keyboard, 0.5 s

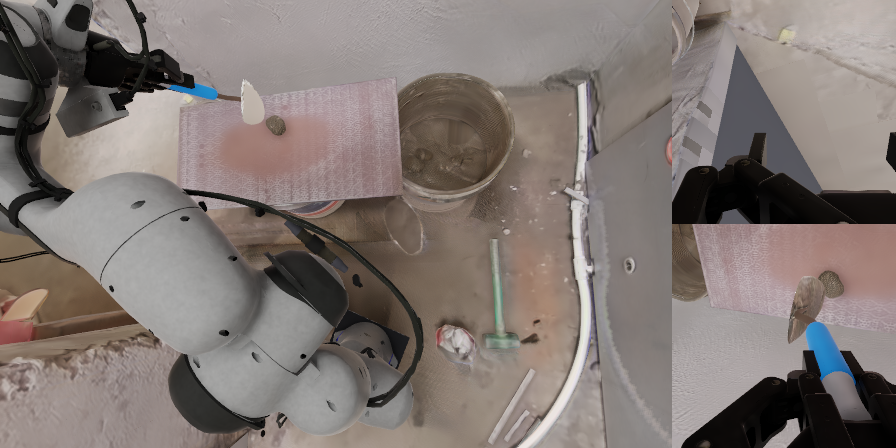R -380 516 343, 35 91 24, -94 35 2, 23. L -914 652 532, 19 88 44, -92 1 39, 89. Camera 1168, -20 97 16, 98 20 0

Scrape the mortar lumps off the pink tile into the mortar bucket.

R> a24 r2 w5 x22
